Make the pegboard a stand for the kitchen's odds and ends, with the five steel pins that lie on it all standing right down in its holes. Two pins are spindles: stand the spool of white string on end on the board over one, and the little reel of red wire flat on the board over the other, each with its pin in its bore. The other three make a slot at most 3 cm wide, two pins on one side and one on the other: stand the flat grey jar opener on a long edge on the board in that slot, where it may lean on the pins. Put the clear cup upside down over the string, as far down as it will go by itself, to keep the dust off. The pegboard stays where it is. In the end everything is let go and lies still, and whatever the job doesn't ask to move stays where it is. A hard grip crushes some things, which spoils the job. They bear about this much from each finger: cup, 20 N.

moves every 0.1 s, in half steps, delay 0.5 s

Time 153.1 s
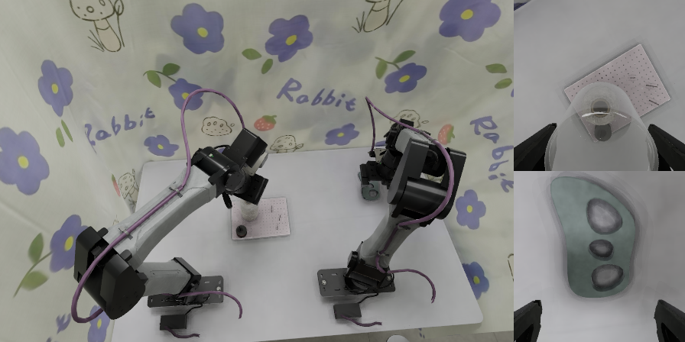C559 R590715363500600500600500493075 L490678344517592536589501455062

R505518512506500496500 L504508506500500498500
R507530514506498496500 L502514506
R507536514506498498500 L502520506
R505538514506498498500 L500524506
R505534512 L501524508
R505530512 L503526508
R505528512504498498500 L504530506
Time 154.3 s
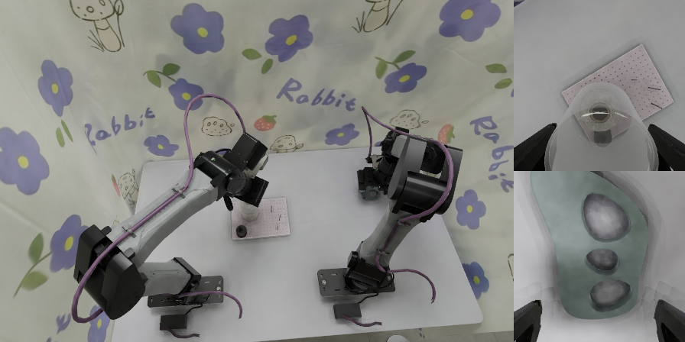C559 R589724362500600500600500492075 L491683345517592536589501455062

R503504508 L503546510
R503504508502498500495 L503548510502500498500
R503504508502498500495 L503548510
R504502506502498500495 L503546510
R504500506502500500495 L503540510
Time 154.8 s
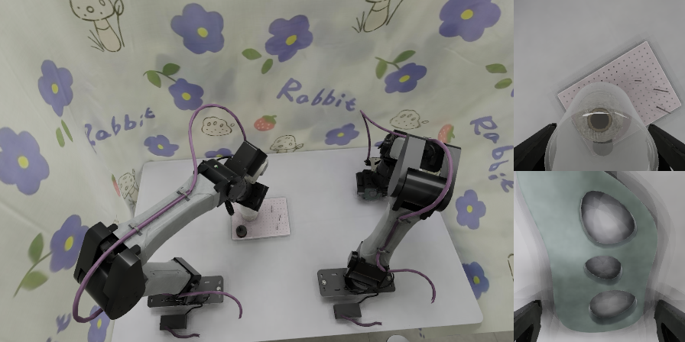C559 R589726362500600499600500492075 L491690345518591537589501455062

R504500506502500500495 L503534510
R504500506502500500495 L503524510
R502500504502498500495 L500522506
R502500504502498500495 L496524502496500502500
R502500504500498500495 L494526498
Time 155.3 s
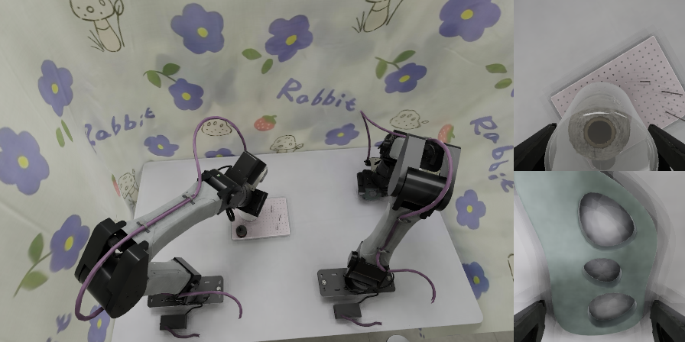C559 R590726362501600499600499492067 L491698345518591537589501455062

R500500502500500500495 L494528496494500504500
R500500502500500500495 L494528494494500504500
R500500500500500500495 L494524496494500504500
R500500500500500500495 L494518498
R500500500500500500495 L496514500
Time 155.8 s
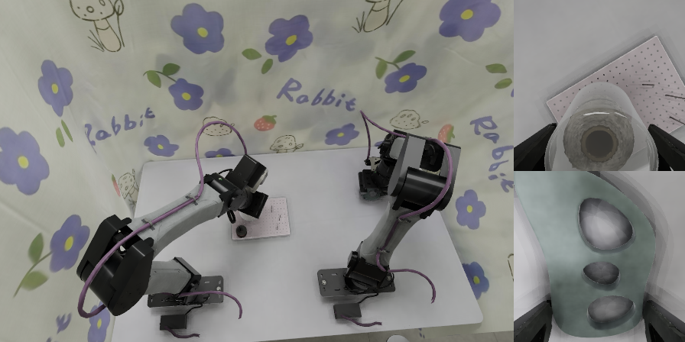C559 R590726363501600500600499493059 L491701345519591538589500455062

R500500500500500500508 L496514500
L496514500
L496514500
L496512498
L498508498
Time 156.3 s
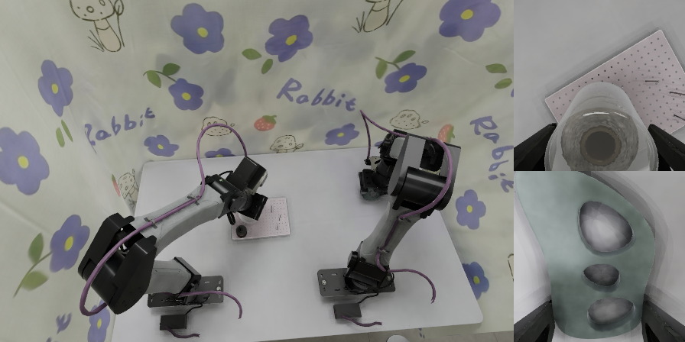C559 R590726363501600500600499493056 L490703344518591537589501455062

L498504500
hold
hold
hold
hold
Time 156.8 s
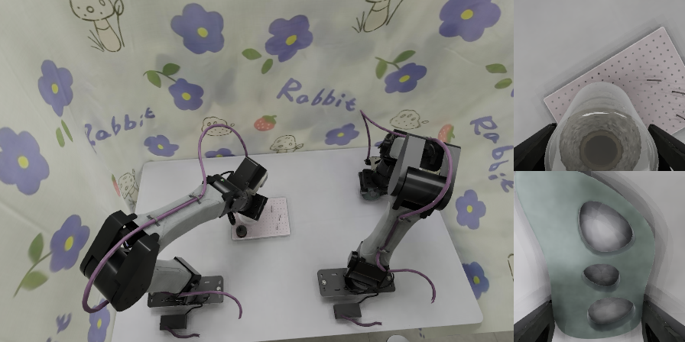C559 R590726363501600500600499493056 L490704344517592536589501455062

hold
R491490491498500504500 L500500500500500500520
R481478485496500508500 L500500500500500500520
R455466477495498522500 L496498496498500500512
R430454470494496534500 L494494494498500502500
R410446466495496542500 L493480490496500504500
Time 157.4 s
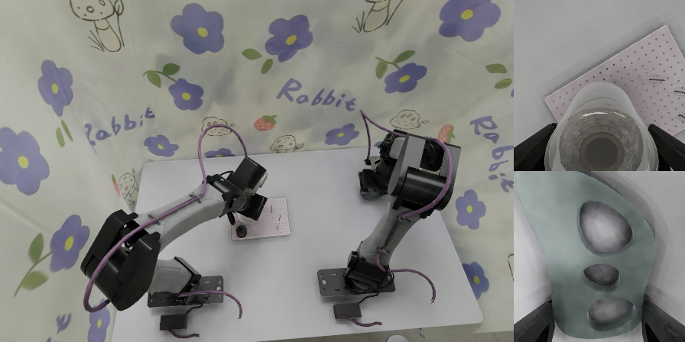C559 R590726363501600500600499493056 L490704344517592535589501455066

R400440468499494546500 L489464487494500504500
R414448473499494540500 L493456490
R410452466497494542500 L484440497502494500500
R404454460495494544500 L472436498504490500500
R412458460495494540500 L470442498504488500500
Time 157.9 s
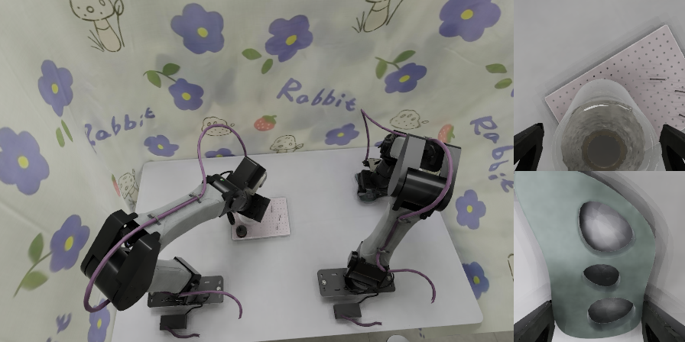C559 R584724360490599497599510493057 L489705344516593534589501455082

R410456460497494540500 L450448501506482500500
R410454460497494542500 L432454502508474501500
R414456461497496540500 L424458503510472501500
R412454462497496542500 L420462501512470501500
R412454462497496542500 L414470497510470503500
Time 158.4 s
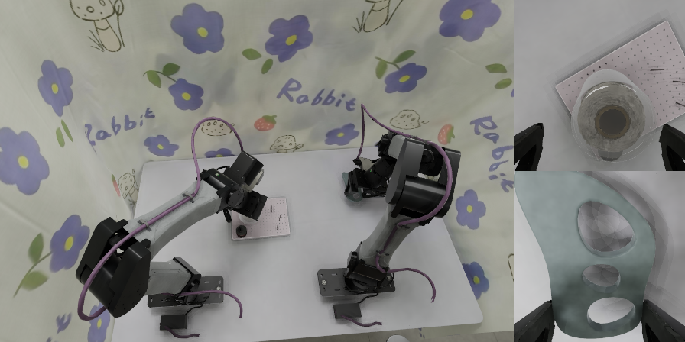C559 R570717356468595496595531496057 L486697343514593534591501458082

R412452462497494542500 L410478494506470504500
R410450460497494544500 L408478494506468504500
R408448460497496544500 L410478496508468502500
R414450463497496542500 L418480495508472502500
R408446462497498546500 L448486493506482502500
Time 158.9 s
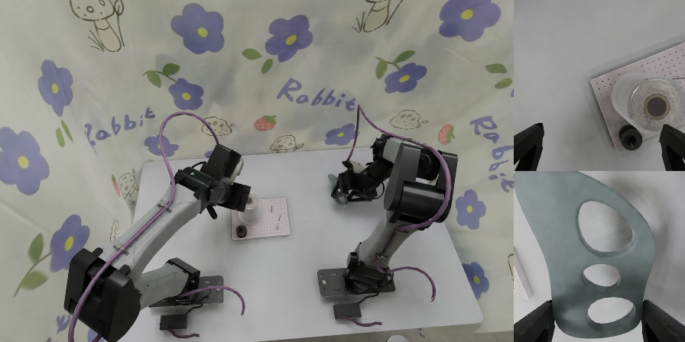C559 R558713352450587494587550498057 L473689345510590542597501475082

R404444462497498550500 L480494493
R418448467495498544500 L497500492
R418446469497500544500 L501500492
R414444471497500546500 L501500492
R424450471495500542500 L501500492
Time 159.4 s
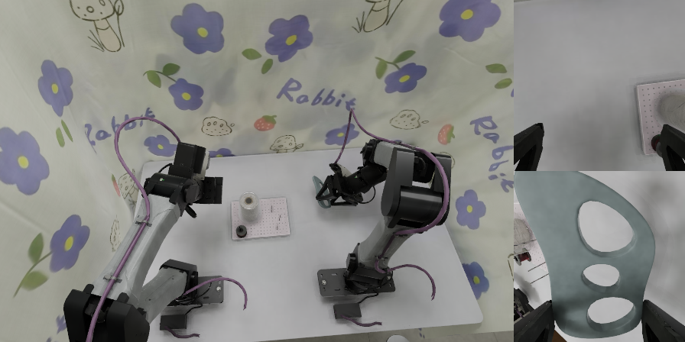C559 R544708347434574490574567501057 L455685346500587549600501498082

R419448477497502544500 L500500494
R419446481497502546500 L500500496
R431452480497502542500
R437454482497502540500
R445460485498502538500
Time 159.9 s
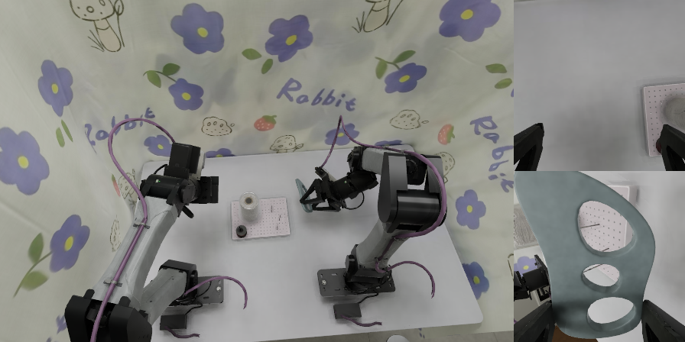C559 R529703341419557485557582503057 L455685346500587548600501498082

R449462481500498536500
R459470481500496532500
R469476482500496528500
R475482480498496524500
R481490483495498520500
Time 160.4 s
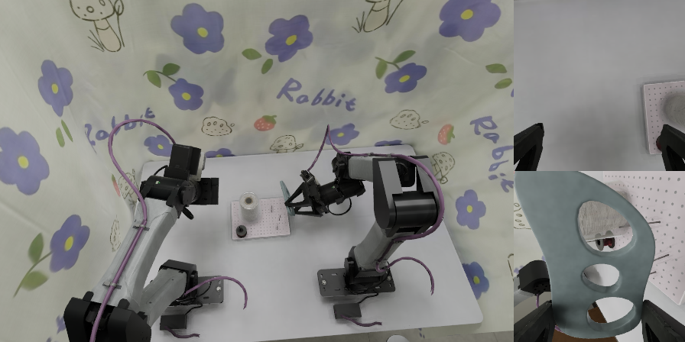C559 R517700337410541482541591502057 L455685345499588548600502498082

R489494485491500515500
R493498488491500513500
R495500486489500511500
R495498486491500511500
R495492488495500512500
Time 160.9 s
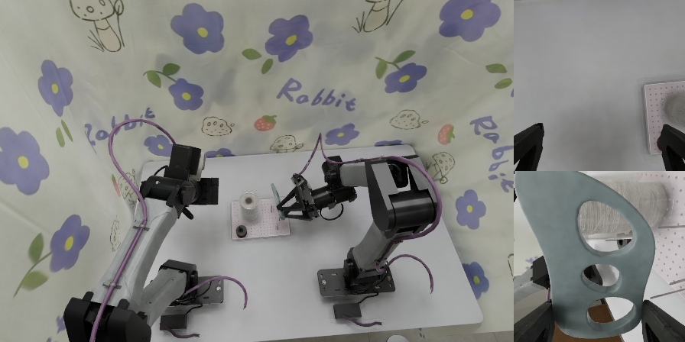C559 R512699334407531480530595505057 L455685345499587548600502498082

R495486490497500512500
R495484490497500510500
R497482490497500510500
R497484490497500510500
R497484490498500508500
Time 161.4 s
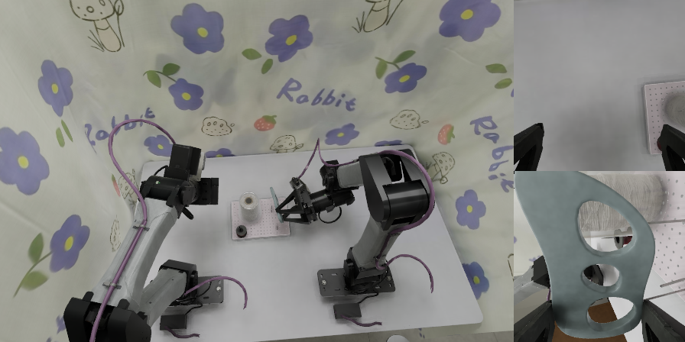C559 R512702334407528478529596501057 L455685345499587548600502498082

R497488492496500506500
R498492494
R500494498
hold
hold
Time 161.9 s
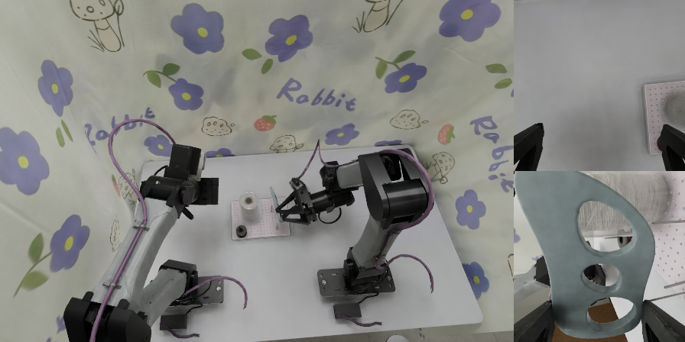C559 R512701333406525479526597501057 L455685345499587548600502498082

hold
hold
hold
hold
hold
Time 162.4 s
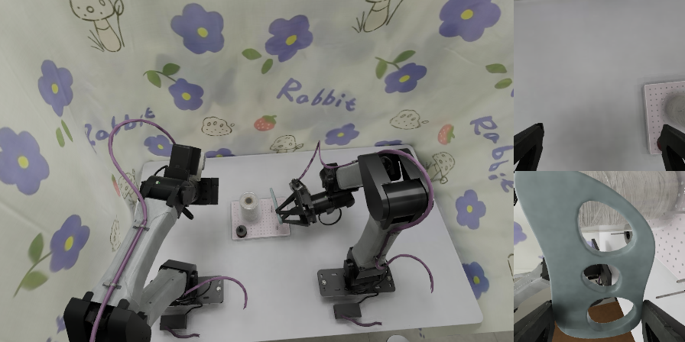C559 R511700332405523478524597499057 L455685345499587548600502498082

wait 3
R500508504504500500500
R500514506506498500500
R498522504506498500500
R498530504
R500534502
R500536500
R496532498498500500500
R492528499
R490524495
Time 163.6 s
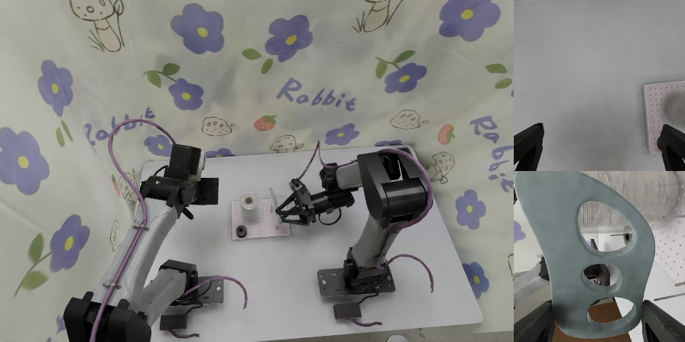C559 R511701333405523478523597502057 L455685345499587548600502498082

R487524491494500500500
R491524485492500499500
R495522484492498499500
R505526488
R511530489494498500500
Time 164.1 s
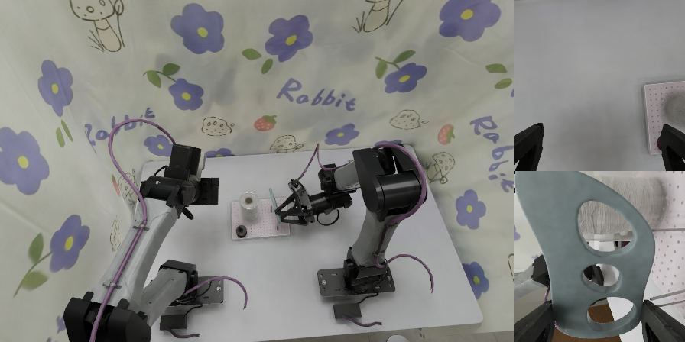C559 R511705334405524479523597504057 L455685345499587548600502498082

R509524491
R510520495
R508520497
R510526499
R508526499
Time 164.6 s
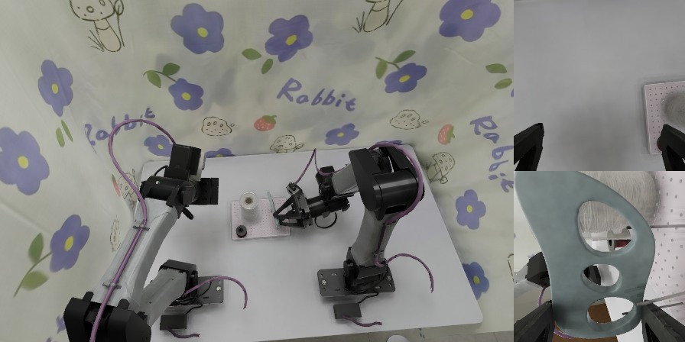C559 R510709332406524477524597502057 L455685345499587548600502498082

R504526498
R502524496494500498500
R502524492492500498500
R502520494494500498500
R502516494
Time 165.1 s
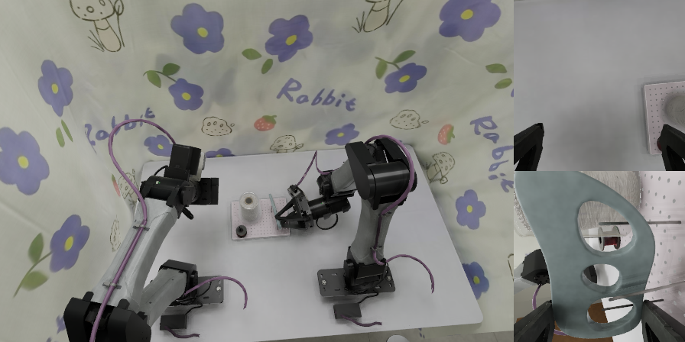C559 R512712333405523477523597503057 L455685345499587549600502498082

R502514496
R502512496
R502512496
R500510496
R500508498
